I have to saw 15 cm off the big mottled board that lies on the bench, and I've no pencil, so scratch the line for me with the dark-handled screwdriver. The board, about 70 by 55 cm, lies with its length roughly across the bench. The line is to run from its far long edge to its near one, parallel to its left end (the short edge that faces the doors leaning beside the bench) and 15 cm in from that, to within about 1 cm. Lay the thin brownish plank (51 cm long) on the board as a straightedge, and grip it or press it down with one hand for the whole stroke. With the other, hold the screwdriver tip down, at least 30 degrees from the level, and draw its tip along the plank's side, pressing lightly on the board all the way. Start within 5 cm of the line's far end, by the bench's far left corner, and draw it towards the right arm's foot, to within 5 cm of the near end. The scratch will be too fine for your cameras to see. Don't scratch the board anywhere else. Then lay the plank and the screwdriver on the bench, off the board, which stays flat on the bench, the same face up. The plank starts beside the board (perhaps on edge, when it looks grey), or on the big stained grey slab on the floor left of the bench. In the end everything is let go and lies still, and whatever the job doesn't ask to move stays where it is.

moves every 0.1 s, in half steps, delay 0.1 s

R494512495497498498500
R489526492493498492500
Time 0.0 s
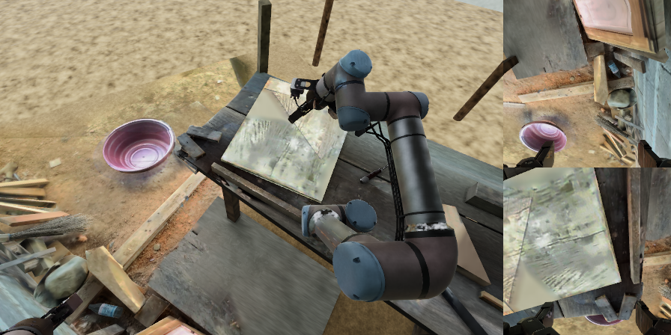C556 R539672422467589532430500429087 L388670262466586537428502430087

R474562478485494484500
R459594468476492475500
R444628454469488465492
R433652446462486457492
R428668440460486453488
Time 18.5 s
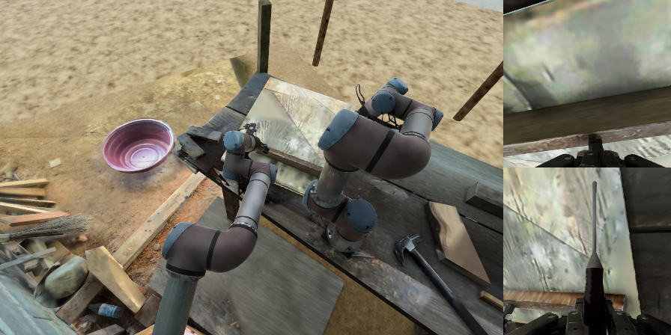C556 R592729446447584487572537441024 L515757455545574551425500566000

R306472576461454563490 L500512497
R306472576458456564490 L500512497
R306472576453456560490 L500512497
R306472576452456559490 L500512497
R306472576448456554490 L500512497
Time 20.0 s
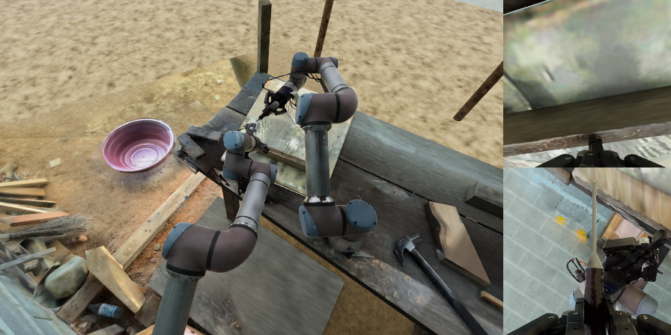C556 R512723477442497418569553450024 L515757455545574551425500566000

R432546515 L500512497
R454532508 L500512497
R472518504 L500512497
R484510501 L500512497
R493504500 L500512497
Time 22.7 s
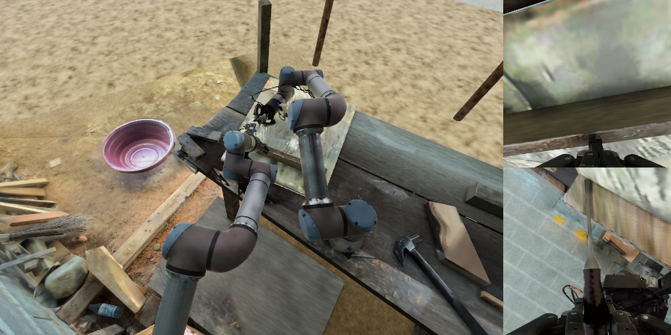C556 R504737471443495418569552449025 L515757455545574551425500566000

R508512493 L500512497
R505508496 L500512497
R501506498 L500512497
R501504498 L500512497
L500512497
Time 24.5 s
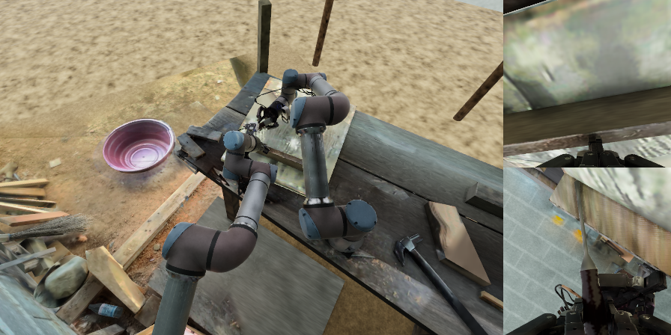C556 R509739468443495418568552449027 L515757455545574551425500566000

R586498457 L500512497
R592498453 L500512497
R594498453 L500512497
R595498451 L500512497
R595500451 L500512497
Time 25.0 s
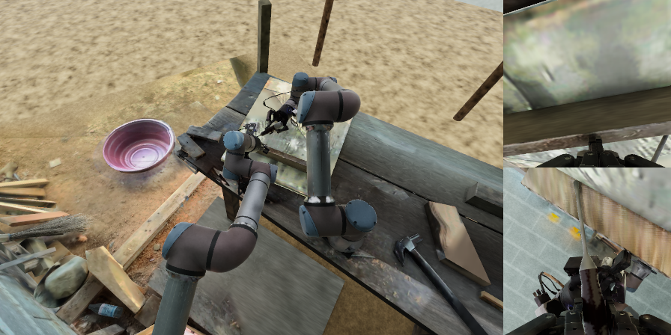C556 R522739462443495418568552449027 L515757455545574551425500566000

R595500451 L500512497
R597500449 L500512497
R597500449 L500512497
R598500451 L500512497
R597500452 L500512497
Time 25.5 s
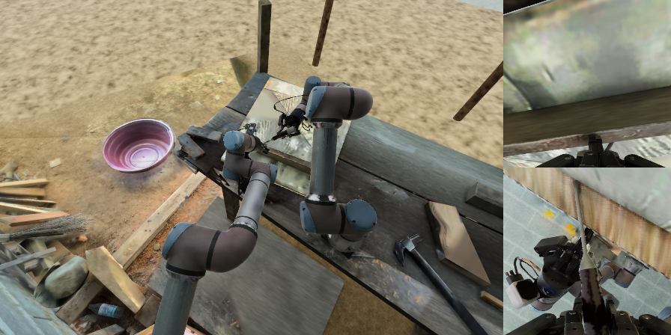C556 R535739455443495418568552449027 L515757455545574551425500566000

R597498452 L500512497
R595498451 L500512497
R595498451 L500512497
R597500449 L500512497
R597500449 L500512497
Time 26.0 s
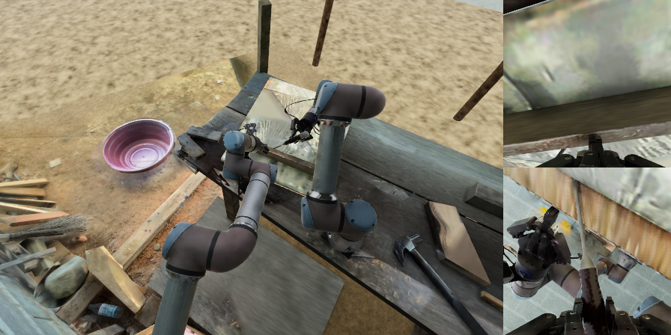C556 R550739448443495418568552449027 L515757455545574551425500566000

R597500449 L500512497
R595500451 L500512497
R595500451 L500512497
R595500451 L500512497
R595500451 L500512497
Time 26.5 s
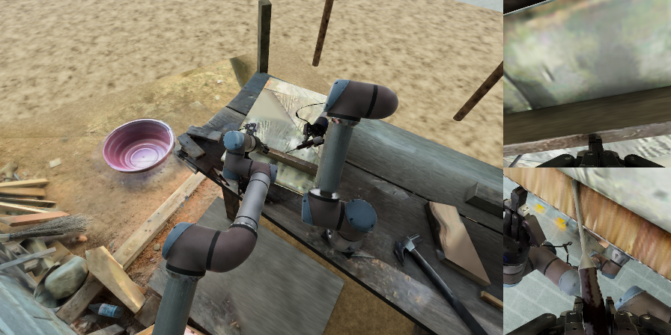C556 R565739440443495418568552449027 L515757455545574551425500566000

R595500451 L500512497
R595500451 L500512497
R595500451 L500512497
R597500449 L500512497
R597500449 L500512497
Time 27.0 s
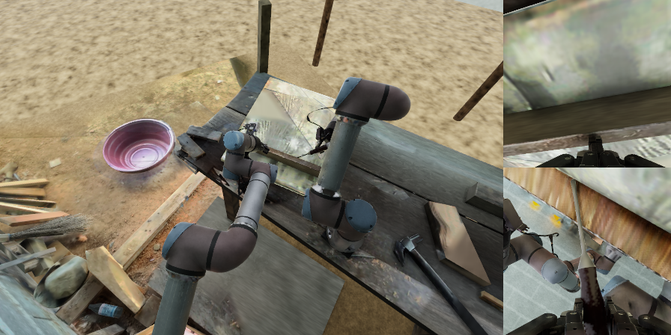C556 R578739434443495418568552449026 L515757455545574551425500566000

R597500449 L500512497
R595500451 L500512497
R595500451 L500512497
R595500451 L500512497
R595500451 L500512497
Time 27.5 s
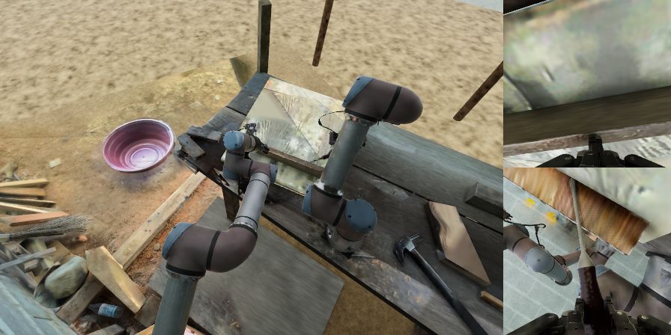C556 R592739427443494418568552449024 L515757455545574551425500566000

R595500451 L500512497
R595500451 L500512497
R595500451 L500512497
R593502451 L500512497
R581502458 L500512497
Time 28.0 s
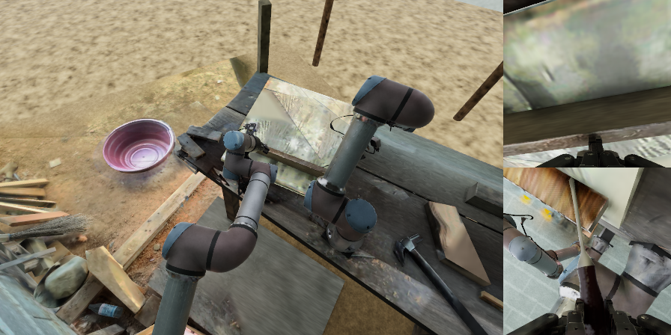C556 R608739419443494418568552449024 L515757455545574551425500566000

R569502464 L500512497
R548502475 L500512497
R529500484 L500512497
R517500490 L500512497
R509500494 L500512497
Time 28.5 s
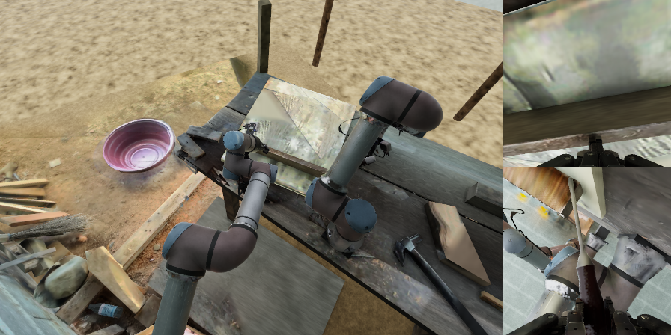C556 R615739415443494418568552449024 L515757455545574551425500566000

R505500496 L500512497
L500512497
L500512497
L500512497
L500512497
L500512497
L500512497
L500512497
L500512497
R502484507 L500512497
R505468511 L500512497
R516440522503500500490 L500512497
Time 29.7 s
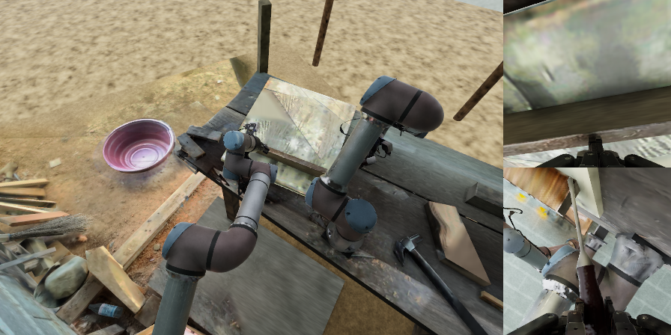C556 R616739414443495418569552449024 L515757455545574551425500566000

R526416529 L500512497
R538434526525508486477 L498498493
R549458518547516473478 L494484488
R561496508568524458478 L489458477
R570526502582528446490 L482434470
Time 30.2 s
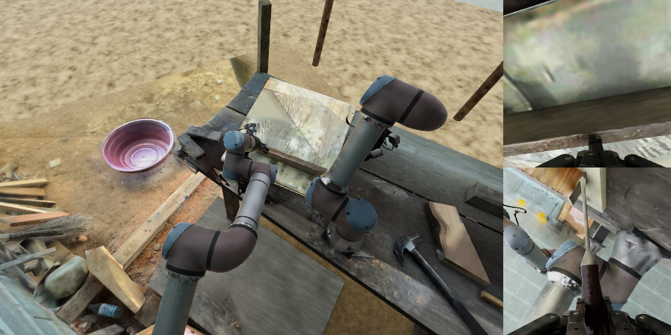C556 R622730417440510420571553453022 L514757454545574550425500566000

R577546497588532438490 L466412458500500500514
R584558494590532435490 L450402446501500498508
R588562495589534429490 L420400426500500500525
R591564495587534425490 L394398408501500498525
R592564493585534421490 L372398394501500498532
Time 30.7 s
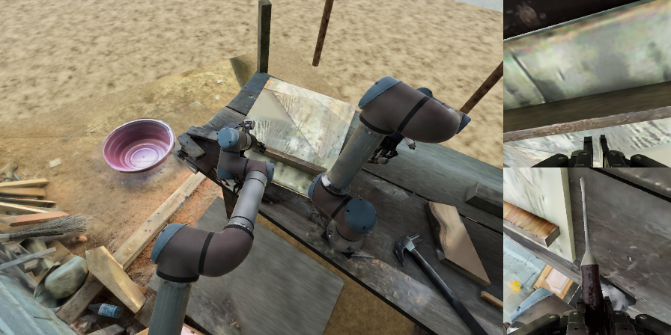C556 R632737417440557444580548463022 L509746447545574550425501566010

R594564494582534419490 L359398384501500498532
R594562494580532415490 L353398380500500500539
R595562493577532412490 L350398377502500501534
R589562493571532410490 L353400380502500501539
R585562493567532408490 L357402380500500500533
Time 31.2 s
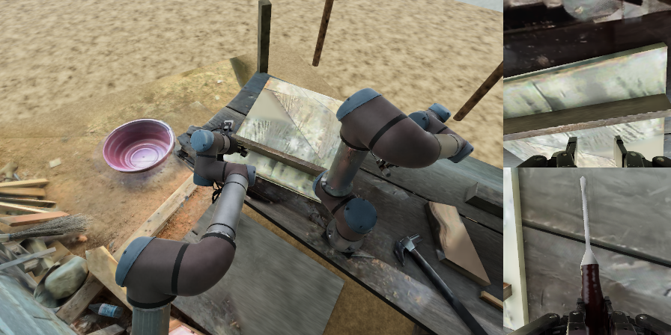C556 R648749415472596490590523464022 L486730429545574550425500566053

R572572493554526423490 L372414394500500500531
R559582494542520439490 L387424404500500500525
R538596496527514460490 L413440426501498498517
R522608497517508477490 L434454444501498498512
R510598500508504489490 L457470464501500498506
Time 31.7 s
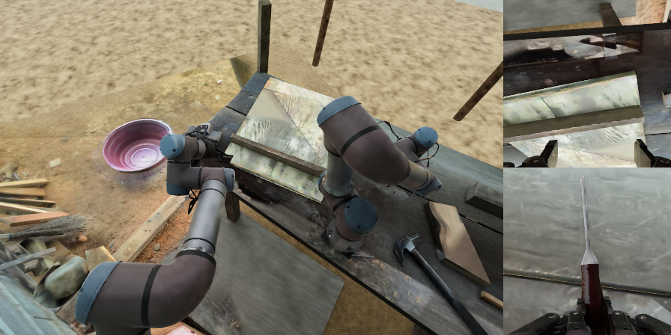C556 R658759414505599514590502456022 L470719416545574550425500566082

R503586500504502495490 L475480479
R499566502 L487488488
R497552500 L493492492
R497534500502500501528 L495494496
R497522500502498501528 L497496498
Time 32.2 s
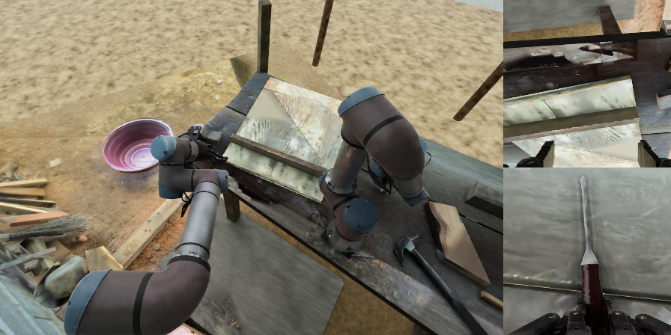C556 R659772414509598516589499454022 L466717412545574550425501566087

R497514500500498503528 L498496499
R496508502500498503528
R496506502500498503520
R498504503500500500505
hold
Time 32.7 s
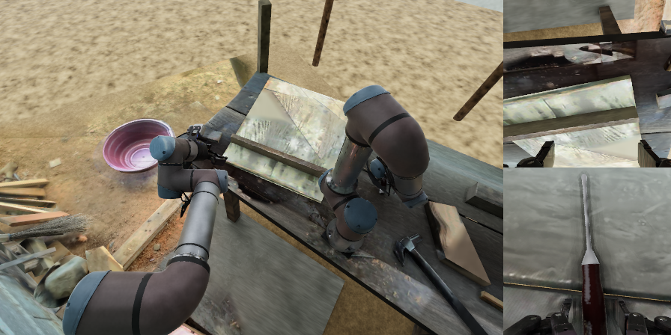C556 R659773414509598516589500455050 L465716412545574550425501566087

hold
R499484502
R498468499
R498424499
R501386498
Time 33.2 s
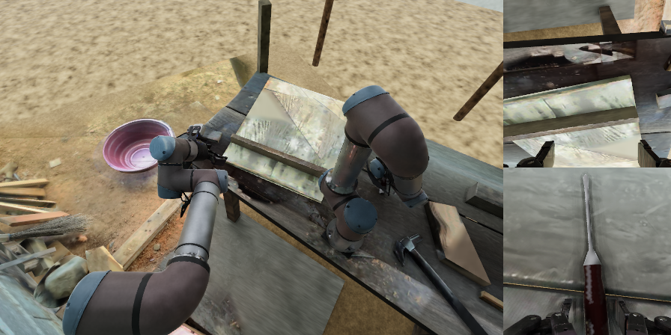C556 R658772414509598517589500455050 L465716412545574550425501566087

R483356503500496500500
R464338508500494500500
R417360518503474500500
R376386530503454500500
R338424538506440499500
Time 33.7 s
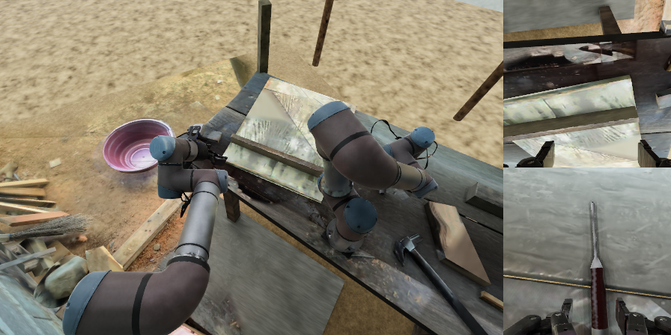C556 R653751416507598517592500460050 L465716412545574550425501566087

R315452546506430499500
R302470546506428499505
R294482547506426499505
R290488547506426499507
R290490547506426499507
